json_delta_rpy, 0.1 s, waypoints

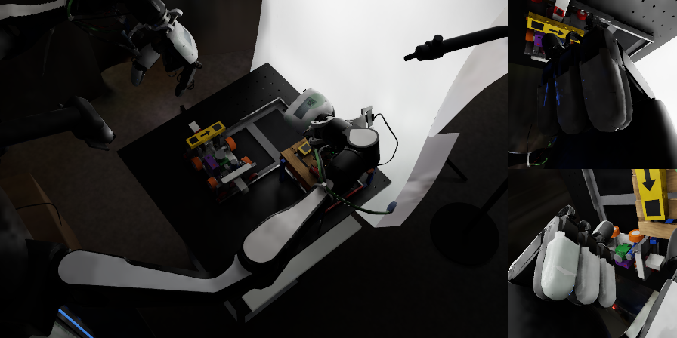R 551 -124 164, -16 15 -98, -13 -98 -13, 58, tips 35 112 72, 37 30 79, 23 74 6, 39 72 -7, 54 70 -20. L 369 200 195, -69 -48 -54, 72 -39 -57, 87, tips 30 -130 77, 33 -17 81, 19 -74 13, 34 -73 0, 48 -73 -14. Camera 27 -540 1142, 33 39 -86, 76 -65 0

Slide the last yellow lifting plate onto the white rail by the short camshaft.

{"right": {"position": {"x": 2.3, "y": -1.6, "z": -16.4}, "rotation": {"roll": -8.1, "pitch": -4.1, "yaw": 6.5}, "grip": 0.68, "thumb": {"thumb_x": 0.1, "thumb_y": -0.6, "thumb_z": 0.0}, "index": {"index_x": 0.1, "index_y": 0.6, "index_z": -0.1}}, "left": {"position": {"x": 0.3, "y": 0.1, "z": -0.1}, "rotation": {"roll": 0.2, "pitch": 0.0, "yaw": 0.0}, "grip": 0.97, "thumb": {"thumb_x": 0.3, "thumb_y": 1.2, "thumb_z": 0.1}, "index": {"index_x": 0.3, "index_y": -1.4, "index_z": 0.0}, "ring": {"ring_x": -0.1, "ring_y": 0.0, "ring_z": -0.1}}}
